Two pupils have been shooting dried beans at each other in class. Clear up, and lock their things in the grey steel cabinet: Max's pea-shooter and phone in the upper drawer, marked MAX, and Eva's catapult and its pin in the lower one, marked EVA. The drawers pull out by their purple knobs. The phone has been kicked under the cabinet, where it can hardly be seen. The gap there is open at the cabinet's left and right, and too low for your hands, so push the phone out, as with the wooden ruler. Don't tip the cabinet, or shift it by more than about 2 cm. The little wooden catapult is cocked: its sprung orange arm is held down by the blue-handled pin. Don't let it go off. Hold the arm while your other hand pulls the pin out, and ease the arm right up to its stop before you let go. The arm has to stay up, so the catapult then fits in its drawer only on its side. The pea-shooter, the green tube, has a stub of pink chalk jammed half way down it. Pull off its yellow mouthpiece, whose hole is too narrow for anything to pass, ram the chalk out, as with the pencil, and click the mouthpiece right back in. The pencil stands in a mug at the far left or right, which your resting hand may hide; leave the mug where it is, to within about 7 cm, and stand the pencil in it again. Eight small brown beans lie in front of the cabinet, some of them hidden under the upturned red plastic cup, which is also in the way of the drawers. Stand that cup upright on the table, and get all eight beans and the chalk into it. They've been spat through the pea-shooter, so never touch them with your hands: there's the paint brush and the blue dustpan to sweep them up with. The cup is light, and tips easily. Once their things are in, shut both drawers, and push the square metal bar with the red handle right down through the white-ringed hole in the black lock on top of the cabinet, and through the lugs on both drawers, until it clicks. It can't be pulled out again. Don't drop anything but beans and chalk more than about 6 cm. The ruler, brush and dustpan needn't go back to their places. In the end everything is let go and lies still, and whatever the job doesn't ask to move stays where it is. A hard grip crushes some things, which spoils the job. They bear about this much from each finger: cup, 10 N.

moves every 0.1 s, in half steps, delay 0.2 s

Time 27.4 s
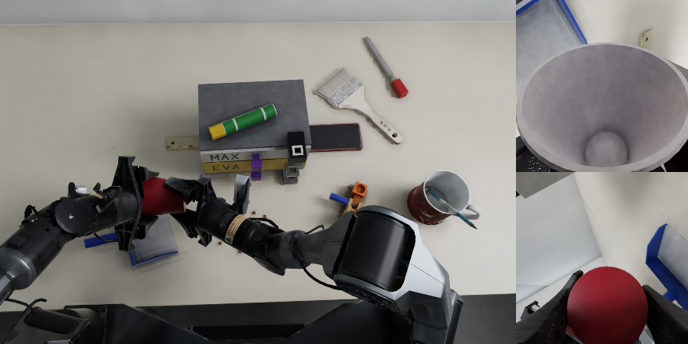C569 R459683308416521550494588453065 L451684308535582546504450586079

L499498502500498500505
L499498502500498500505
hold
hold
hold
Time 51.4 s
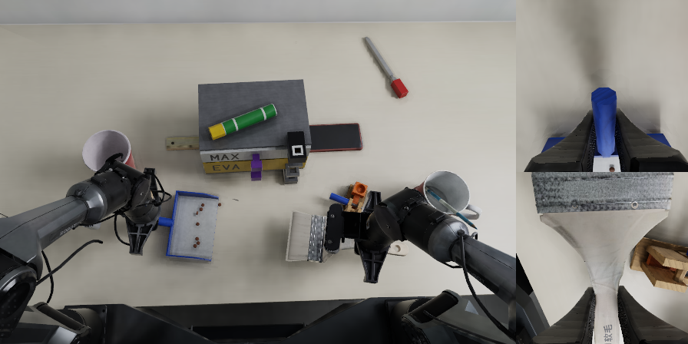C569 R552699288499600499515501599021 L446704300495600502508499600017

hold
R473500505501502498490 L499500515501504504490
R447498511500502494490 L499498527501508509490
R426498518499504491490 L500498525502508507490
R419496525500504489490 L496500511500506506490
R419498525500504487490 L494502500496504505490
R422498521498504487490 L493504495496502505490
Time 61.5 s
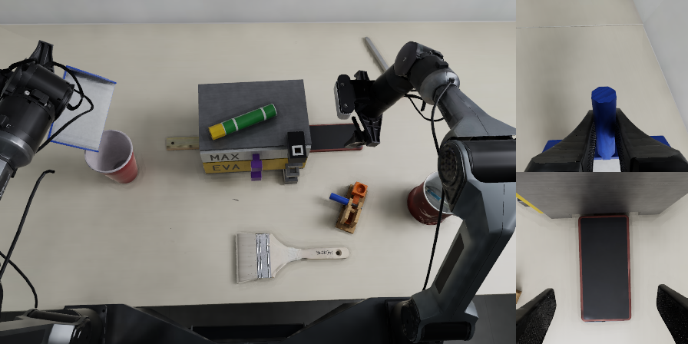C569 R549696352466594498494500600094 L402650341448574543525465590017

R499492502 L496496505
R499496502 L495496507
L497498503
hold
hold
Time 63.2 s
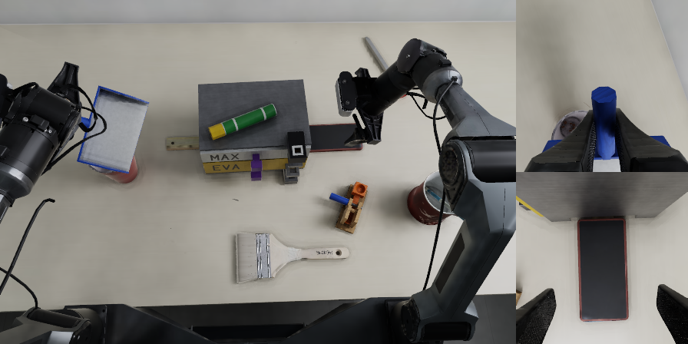C569 R549694353464593498494500600094 L419655331469583546528462588017

L553554451493508472490
L546558448492506474490
L536562447490504475490
L529566449487500476490
L520566450486496478490
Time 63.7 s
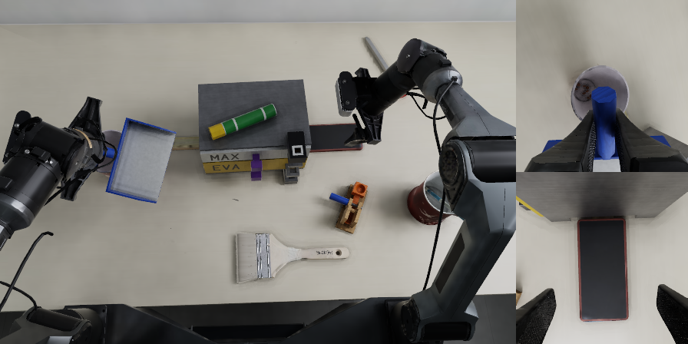C569 R549694353464593498494500600094 L428667320485590541526464589017

L515568450486494480490
L510568448483490481490
L507568450483490483490
L508570448480488484490
L508574448478486484490
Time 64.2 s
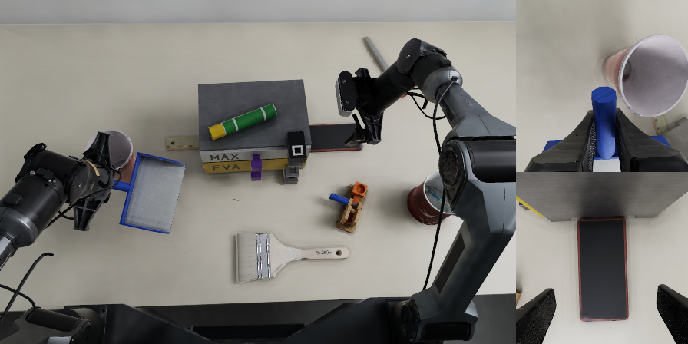C569 R549694353464593498494500600094 L430681309494596528520474594017

L508576448474484484490
L507576445473482486490
L506576447472482488490
L506578447472480488490
L505576462480486491490
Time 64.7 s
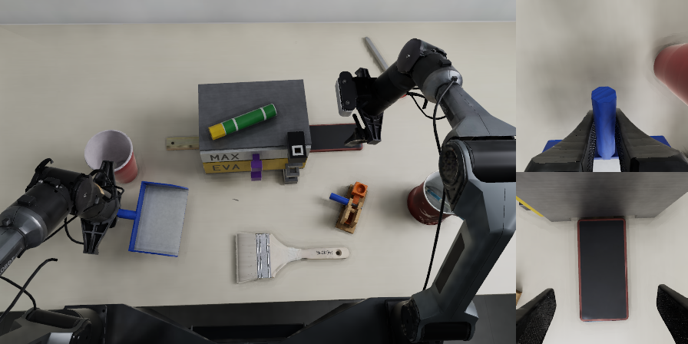C569 R549694353464593498494500600094 L431694300498599512511488599017

L506572477490490492490
L504548489496494494490
L502524494499494496490
L502510494
L501508492
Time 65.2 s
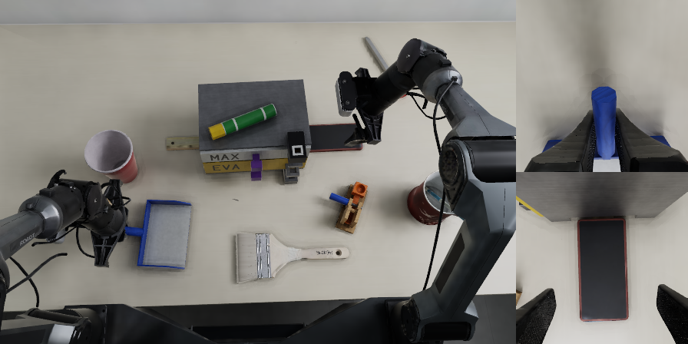C569 R549694353464593498494500600094 L431706295502600502505498600017

L501508490499496497524
L501508490499496497524
L501506492498496499518
L498504493
L499476496
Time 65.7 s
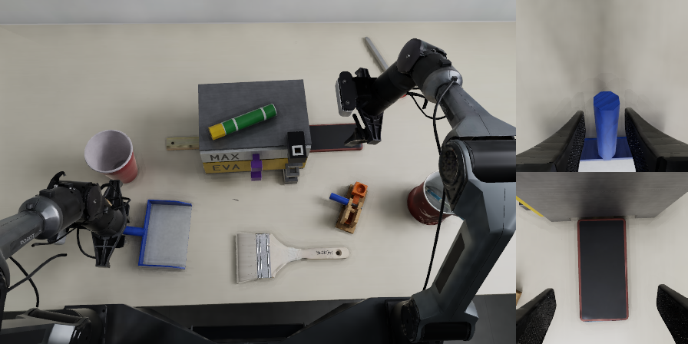C569 R549694353464593498494500600094 L432707294503600502503498600040

L501448498500502500500
L523434508501516503500
L542434519505528504500
L558442527506538506500
L564446529508542507500
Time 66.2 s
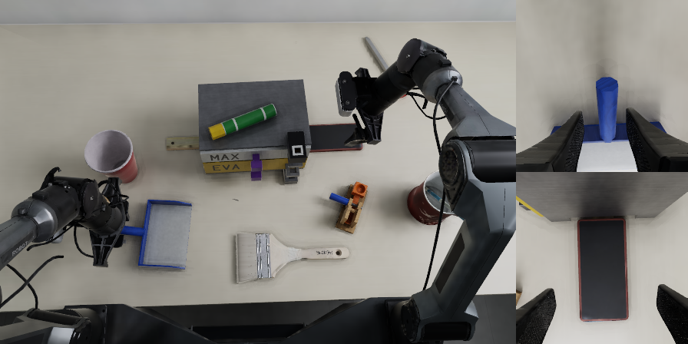C569 R549694353464593498494500600094 L434701295503600502507498600040

L568448530510544508500
L568450528510544508500
L568452528510544508500
L567454528507544509500
L567458528507546509500
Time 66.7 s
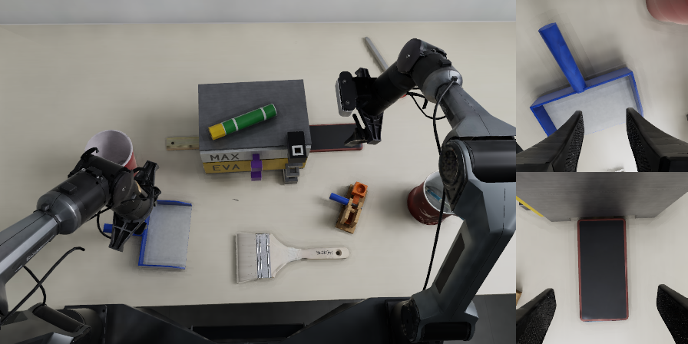C569 R549694353464593498494500600094 L449690301501600508537492592040

L568460528509548512500
L570462529509550512500
L572464530509550510500
L572468530509550510500
L572470530509550510500
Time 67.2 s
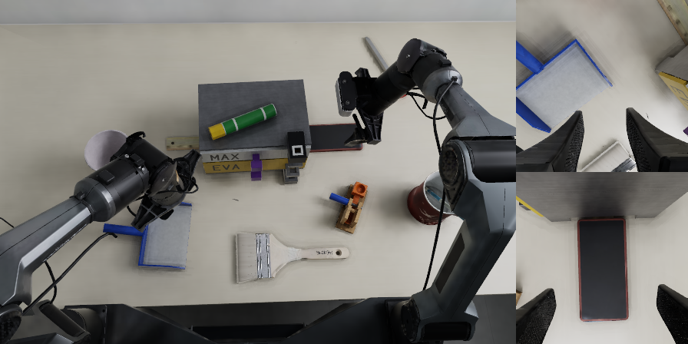C569 R549694353464593498494500600094 L465683307500599513565490575040

L574472530511550510500
L574474530511550510500
L574476530511552510500
L574478530511552510500
L550482522507536509500
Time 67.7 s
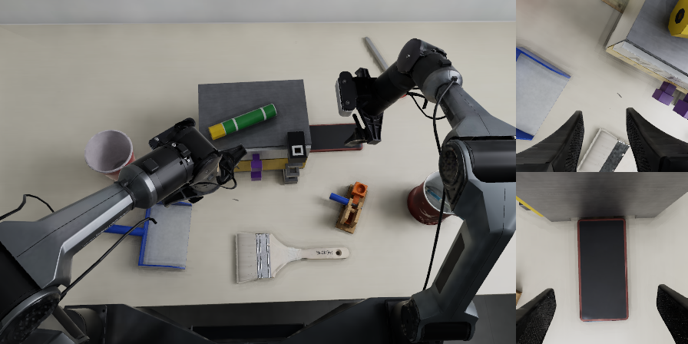C569 R549694353464593498494500600094 L481679314501598519587490548040

L544484520508532507500
L543484517508530507500
L544482520510530508500
L531484513509522505500
L526484509507520505500
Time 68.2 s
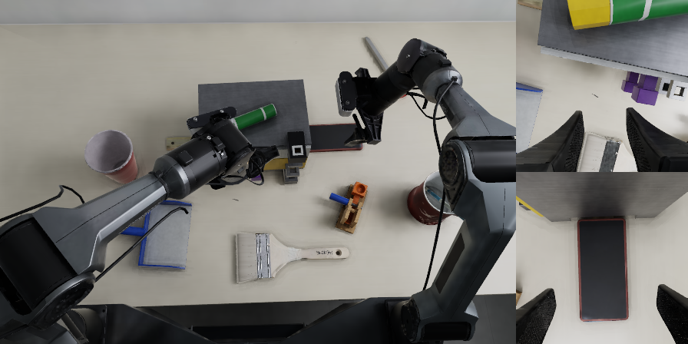C569 R549694353464593498494500600094 L491678318503597522596491526040

L524484511505518504500
L526484511505518504500
L522486510505516504500
L519486507505514504500
L519486507505514504500
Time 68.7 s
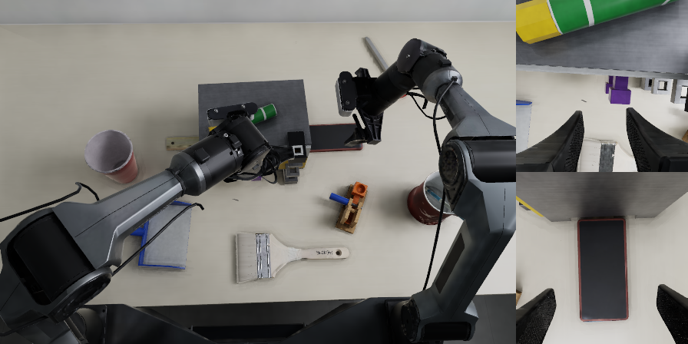C569 R549694353464593498494500600094 L496678320504597524598492516040

L519484507505514504500
L518484509507512505500
L511486506505508504500
L506488502506506502500
L504488501504504501500
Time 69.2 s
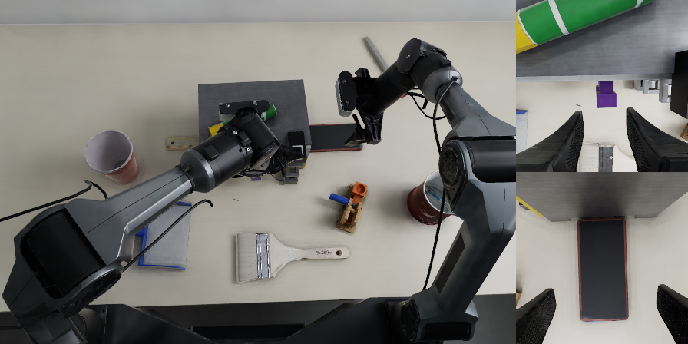C569 R549694353464593498494500600094 L499677321504597525599493509040

L502488501
L500488500
L503488499
L502488501
L502490501
L502492501
